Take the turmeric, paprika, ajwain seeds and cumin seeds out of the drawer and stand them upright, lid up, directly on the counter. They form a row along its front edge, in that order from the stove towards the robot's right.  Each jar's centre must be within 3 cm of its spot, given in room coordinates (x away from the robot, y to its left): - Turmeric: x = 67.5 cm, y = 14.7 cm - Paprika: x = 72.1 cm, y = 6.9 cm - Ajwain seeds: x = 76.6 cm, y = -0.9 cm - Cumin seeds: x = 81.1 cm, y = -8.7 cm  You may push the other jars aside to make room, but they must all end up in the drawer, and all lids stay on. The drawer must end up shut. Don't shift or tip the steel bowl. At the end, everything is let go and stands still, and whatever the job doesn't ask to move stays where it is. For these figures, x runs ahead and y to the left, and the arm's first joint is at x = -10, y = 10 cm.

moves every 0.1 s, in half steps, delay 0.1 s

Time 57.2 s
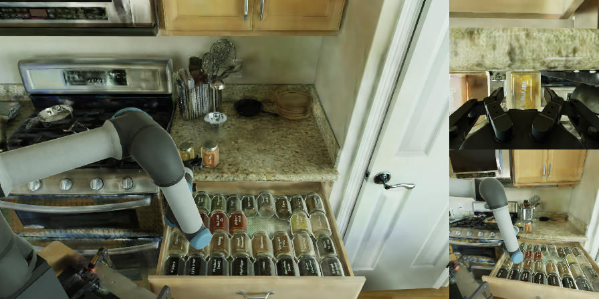C537 R459718523496520598400499496075

R525420360488500498500
R544414357476502498500
R594428377456502497500
R639444400439502499500
R684464423419502498483
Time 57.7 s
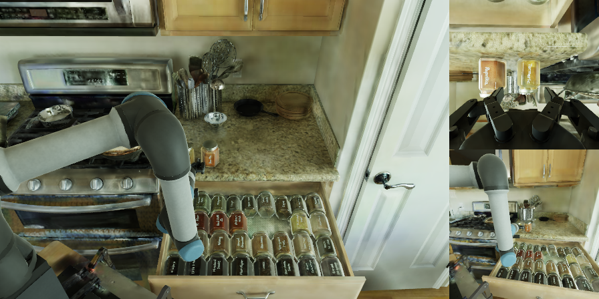C537 R467708504497532595400499497075

R716480438405502498483
R735490445395502498483
R747494449387500499490
R758494450381500500493
R767490450379500500500
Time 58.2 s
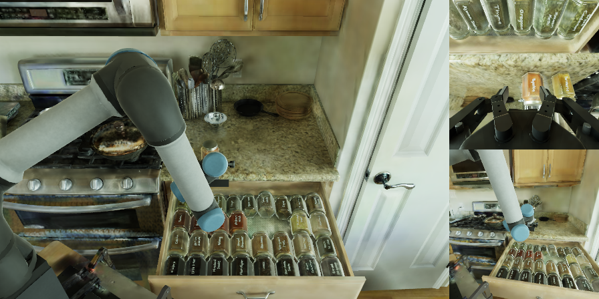C537 R500708496499573569400499500058

R754504454381500500500
R739516456385500499500
R700556464399500499500
R658592470415500497500
R606632480439500499500
